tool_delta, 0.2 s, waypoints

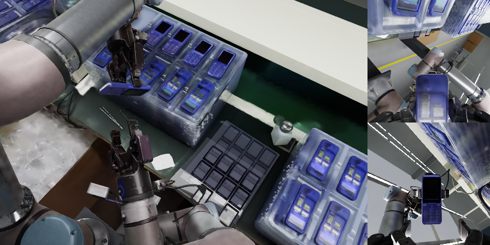R -147 530 268, -24 -26 94, -68 73 3, 77. L -140 529 381, 23 33 -92, 69 -72 -8, 52. Camera 834, 0 88 47, 100 0 0

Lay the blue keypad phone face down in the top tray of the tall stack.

R500500488500500500499 L536489407523521500460
